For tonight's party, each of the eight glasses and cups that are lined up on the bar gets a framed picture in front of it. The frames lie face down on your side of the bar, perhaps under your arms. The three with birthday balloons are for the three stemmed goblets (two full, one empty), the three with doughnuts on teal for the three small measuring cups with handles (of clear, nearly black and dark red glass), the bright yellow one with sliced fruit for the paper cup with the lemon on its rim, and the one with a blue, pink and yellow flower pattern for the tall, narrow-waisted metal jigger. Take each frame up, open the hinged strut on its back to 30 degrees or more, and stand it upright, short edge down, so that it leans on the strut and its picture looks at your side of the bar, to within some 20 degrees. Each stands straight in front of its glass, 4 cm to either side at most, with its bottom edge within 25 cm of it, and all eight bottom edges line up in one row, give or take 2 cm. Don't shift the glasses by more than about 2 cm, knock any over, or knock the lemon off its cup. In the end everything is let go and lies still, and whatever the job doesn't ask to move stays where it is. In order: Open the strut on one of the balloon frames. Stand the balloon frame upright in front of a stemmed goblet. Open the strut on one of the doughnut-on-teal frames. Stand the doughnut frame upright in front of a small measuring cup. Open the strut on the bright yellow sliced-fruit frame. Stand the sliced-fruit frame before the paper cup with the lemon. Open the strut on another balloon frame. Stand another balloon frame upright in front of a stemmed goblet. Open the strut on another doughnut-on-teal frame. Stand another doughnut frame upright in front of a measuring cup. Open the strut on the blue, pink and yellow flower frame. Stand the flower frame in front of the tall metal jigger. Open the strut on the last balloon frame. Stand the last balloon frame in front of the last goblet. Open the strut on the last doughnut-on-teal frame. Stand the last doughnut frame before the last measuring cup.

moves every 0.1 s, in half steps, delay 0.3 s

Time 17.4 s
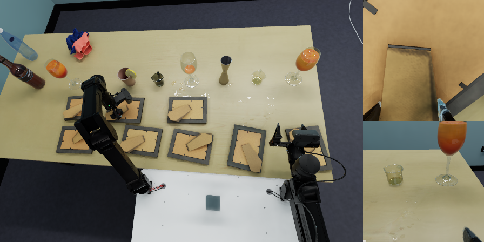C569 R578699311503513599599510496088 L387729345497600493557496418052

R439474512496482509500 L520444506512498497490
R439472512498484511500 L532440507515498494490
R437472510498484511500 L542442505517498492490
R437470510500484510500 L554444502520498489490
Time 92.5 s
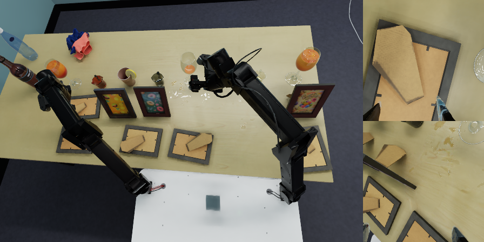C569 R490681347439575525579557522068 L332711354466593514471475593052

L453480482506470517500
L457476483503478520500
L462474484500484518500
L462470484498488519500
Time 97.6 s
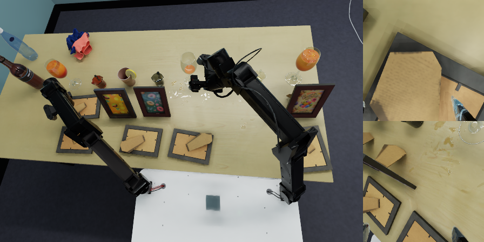C569 R490681347439575525579557522068 L325729350468595501453483586082

L490498492476504520500
L488502492477504517500
L490502492480502513500
L490500494489500507500
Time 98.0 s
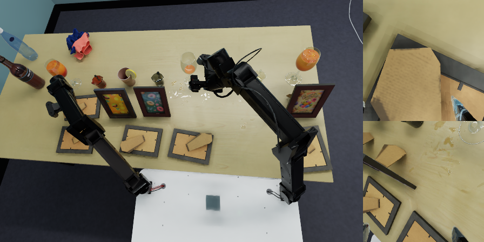C569 R490681347439575525579557522068 L326730350458590491457489589082

L493500495495500503500
L495498495
L495498495
L495498497
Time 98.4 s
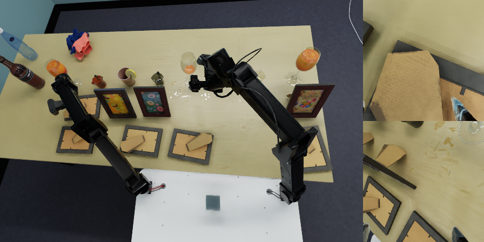C569 R490681347439575525579557522068 L325730349453586483459495591082

L495498497
L495498497
L495498497
L495498497
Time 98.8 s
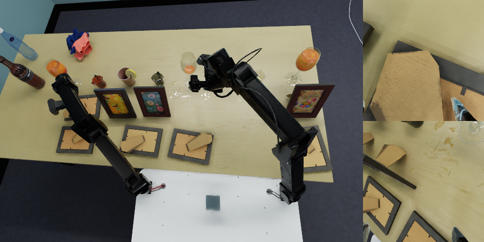C569 R490681347439575525579557522068 L325730349452586483459496591082

L495498497
L498498498
L501496504
L504496507
L503496505
L501496504
L500496502
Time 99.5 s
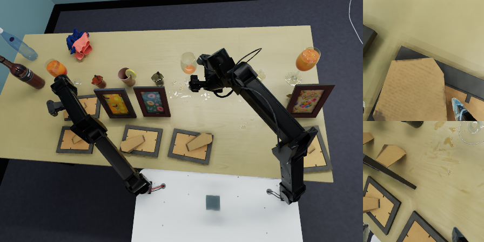C569 R490681347439575525579557522068 L324731348453586482458496591082

L500496502
hold
hold
hold
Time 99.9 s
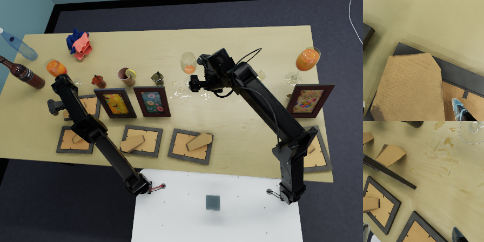C569 R490681347439575525579557522068 L324731349452586482459496591082

hold
L500498498500500500460
L500496498500500500460
L500496500500500500460
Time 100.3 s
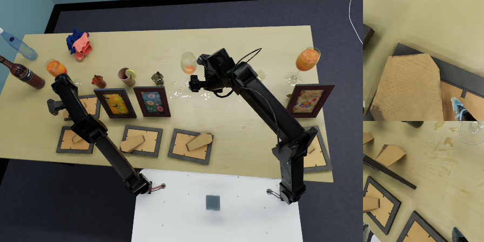C569 R490681347439575525579557522068 L324730349452586482459496591082

L500496500500500500460
L500496502502500500460
L500496502502500500460
hold
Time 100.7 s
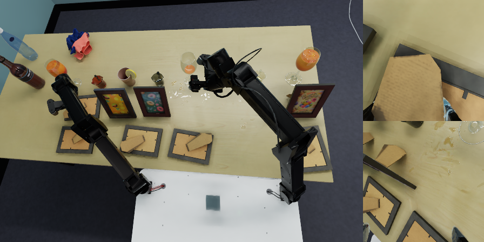C569 R490681347439575525579557522068 L324730349452586482459497591061

hold
hold
hold
L512498497
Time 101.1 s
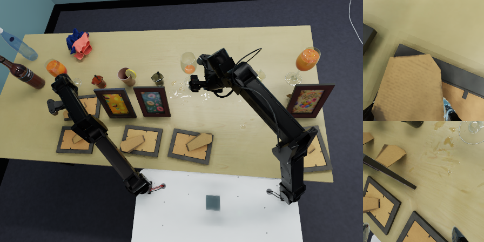C569 R490681347439575525579557522068 L324730348452586481459497591061

L523500493
L529498491
L525498494
L522498497
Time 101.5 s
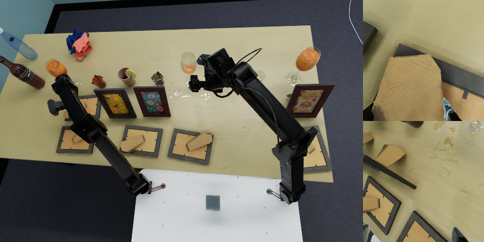C569 R490681347439575525579557522068 L325730348452586482459496591061

L514498497
L512498497
L513498495
L517498494
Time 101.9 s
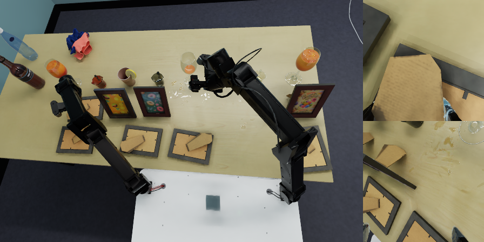C569 R490681347439575525579557522068 L329730347452586482459496591061

L518498496
L514498497
L508498498
L504498499
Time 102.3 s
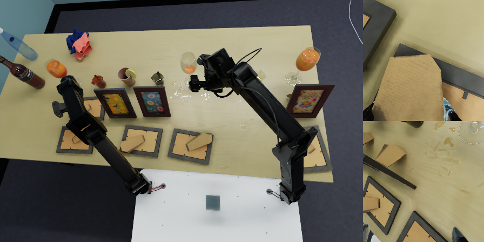C569 R490681347439575525579557522068 L332730346452586482459496591061

L504498499
L504498499
L504498499
hold
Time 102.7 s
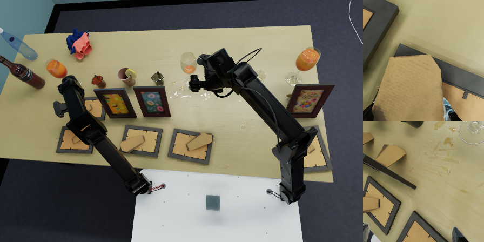C569 R490681347439575525579557522068 L333730345452586482459496591061

hold
hold
hold
L500498500500500500521
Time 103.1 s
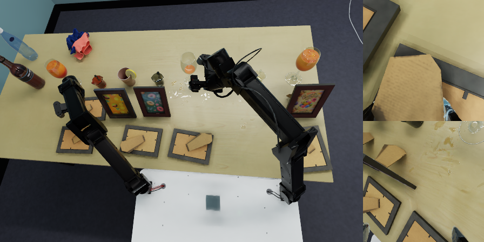C569 R490681347439575525579557522068 L333730345452586482459496591061

L500498500500500500521
L500498500500500500517
hold
L502498502505496493500
L505494505511492485500
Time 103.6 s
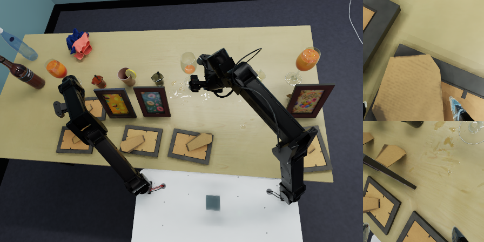C569 R490681347439575525579557522068 L333730345452586482459496591078

L507498503512490479500
L510510498511490475500
L512510499511490475500
L513506503511490477500
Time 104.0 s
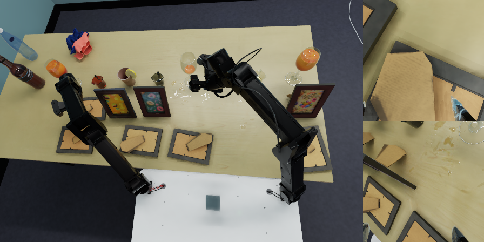C569 R490681347439575525579557522068 L334727347456589486456492590081

L513516501509492477500
L512526499507492478500
L510530500506492482500
L508528500507494484500
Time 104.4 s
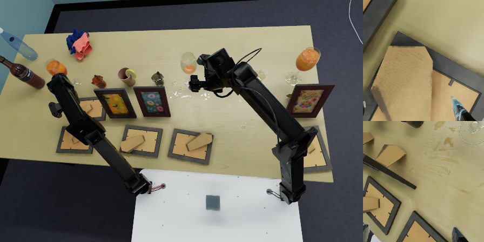C569 R490681347439575525579557522068 L335725348468594492450491586081

L507526503509494484500
L507528503508494482500
L506522501505496487500
L506516499501498494500
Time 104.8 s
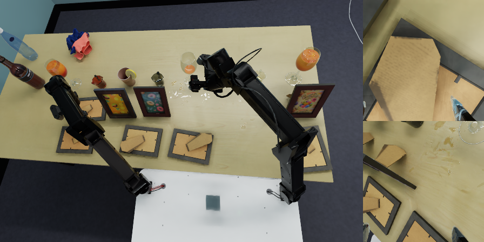C569 R490681347439575525579557522068 L337728349478597496445491583081

L504512499
L502510500
L502510500
L502510500
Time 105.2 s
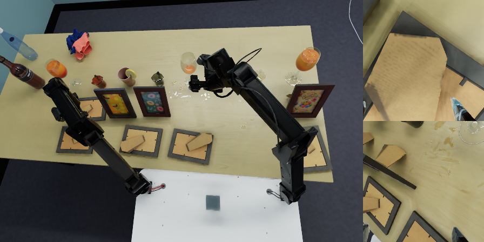C569 R490681347439575525579557522068 L337730349483599498443492582081

L502510500
L502508500
L502508500
L502508500
L502506500
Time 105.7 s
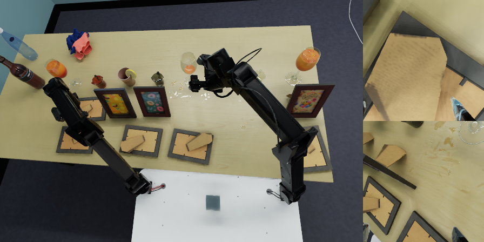C569 R490681347439575525579557522069 L337730349483599498443492582081

L502506500
L502506500
L502506500
L502506500
L502506500
L502506500
L502506500500500498460
L502504500500500498460
L497502507504500499460
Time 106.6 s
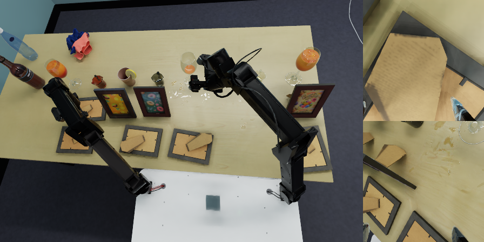C569 R490681347439575525579557522069 L337730349483599498443492582081

L498502502502500500460
L498502502502500500460
L498502502502500500460
hold
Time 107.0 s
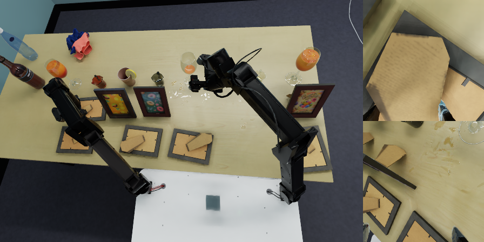C569 R490681347439575525579557522069 L337730349484599498443493582052

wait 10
R500500500500500500518 L502478500
R500500500500500500518 L505454497
R500500500500500500509 L503444493504498501490
L495438489505498505490
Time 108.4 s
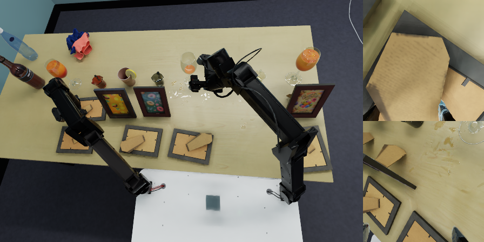C569 R490681347439575525579557522073 L337730349484599498443493582052

L488438491512498506490
L479432490516498509490
R494496485508490492500 L479420488525498509490
R489494472517478486500 L478410486528498508490
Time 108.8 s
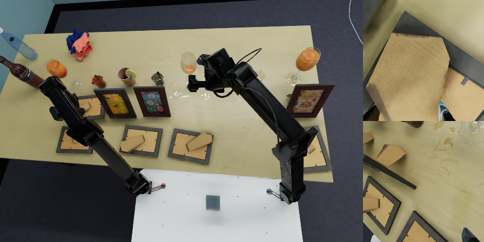C569 R490681347439575525579557522086 L338725349485599500442491581052

R487490460522468481500 L482402486530500505490
R489486459524466480500 L490402484529502502490
R491488461524468480500 L501404479528504498490
R491490461524468480500 L509404477528504496490
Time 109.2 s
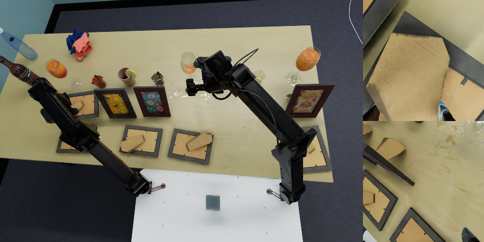C569 R489680344441577524580551532086 L334714346484598514440479577052

R492490463524468480500 L519404475527506494490
R492490463524468480500 L525408474527510494490
R492490463524468480500 L541416474521516493490
R491490461524468480500 L554424475518520496490
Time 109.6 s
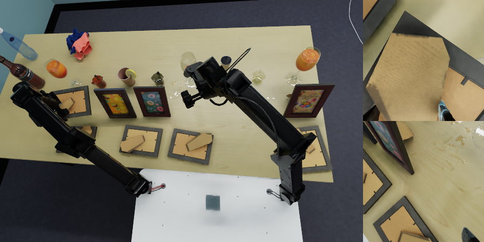C569 R486678336445580524576535555086 L333700343488595530438469572052

R491490461524466480500 L569438478511524495490
R492488463524466480500 L575444479510528498490
R492488463524468480500 L577454478508528498490
R492490463524468480500 L579460478508528500490
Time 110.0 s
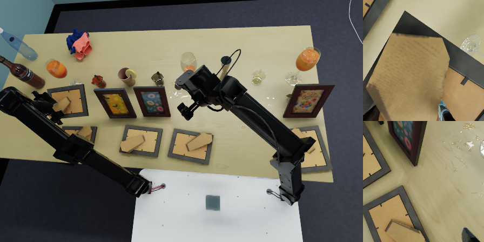C569 R483676328450583525565517574086 L340689338496591541442464573052

R492490463522468481500 L579464480508530500490
R492490465522468479500 L579466480509530502490
R492490465524468478500 L582472481511530502490
R492498463524468478500 L582474481511530502490
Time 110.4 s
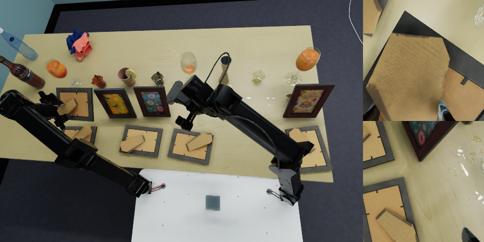C569 R480674320454585527548499588086 L353684333506590543453464580052

R490500465521468477500 L578476484511530502490
R490496465522468479500 L580480484510530500490
R490496465522468479500 L582484483512530499490
R490498465523468476500 L585486485512530497490
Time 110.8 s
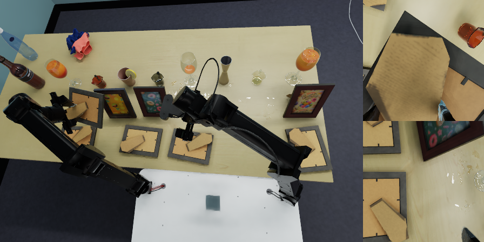C569 R477672312458585530527481594086 L367681329514588544467462586052

R489498468523470476500 L584488489512530497490
R489500468523470476500 L584492489512530497490
R489502468524468478500 L584494491512530497490
R487500468524468478500 L582496492511530495490
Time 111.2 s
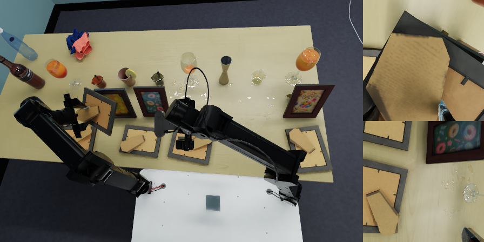C569 R475670306460586533507467594086 L380681325522587545479460589052

R483500469524468480500 L583498493511532493490
R483502469524470480500 L583500493509532494490
R481506470526470480500 L583502493508532492490
R481508471527468482500 L583502493508532490490
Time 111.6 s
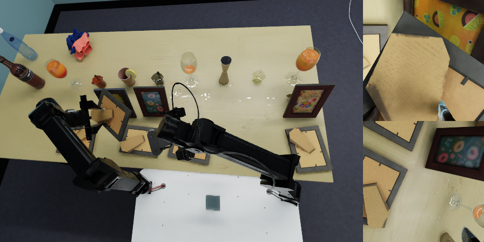C569 R471668298463585538480452586086 L396683323534584542497457590052

R479508472527468484500 L583504493508532490490
R480504474528468487500 L582506492506532490490
R480500476529468491500 L580508492506532490490
R478504476529468493500 L580508492506532488490
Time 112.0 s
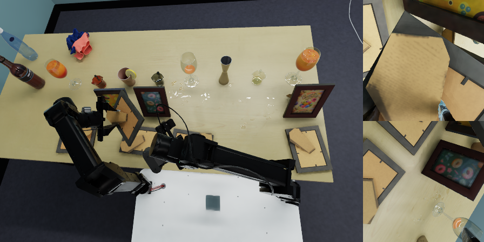C569 R467670291464583543457444571086 L411687322546582535512455589052

R479510480530468495500 L580508492506532488490
R480514482530468495500 L580510492505532487490
R478518486530468497500 L578510490505532487490
R479522490531466499500 L578510490505532487490
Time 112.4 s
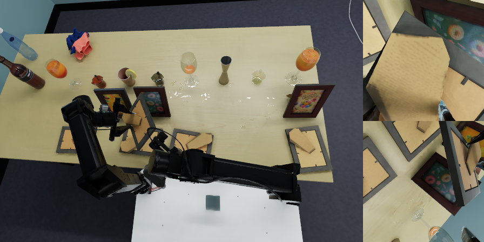C569 R464672285460578548439438550086 L425691320556579524528455584052

R478532503529468500500 L580512490505530487490
R474534514527470500500 L576512491505528485490
R479520515519482502500 L550502493504518489490
R481510525509492502500 L524490497504508491490
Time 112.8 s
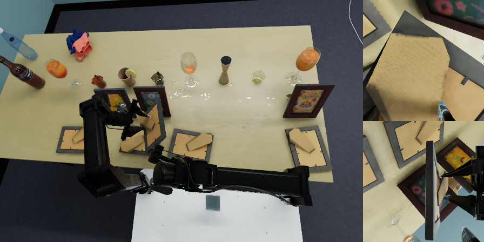C569 R462678281451571550429434524086 L439696318564576512543452577052

R483508535 L510486498503502493490
R484512530 L510486498503502493490
R488516527 L510486498503502493490
R488512521 L510486498503502493490
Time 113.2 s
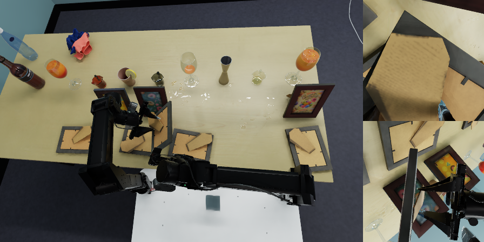C569 R459683284445566551427432510086 L446699317567574506549450572052

R488510519 L508488498
R489512517 L504490499
R491508514 L502494500
R491506514 L502496500
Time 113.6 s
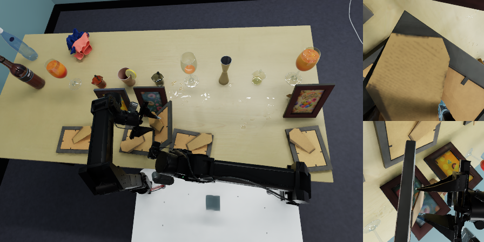C569 R457685289446566551427432510086 L446698317568573506548449571052

R491508514
R491508516
R492504512
R493502506
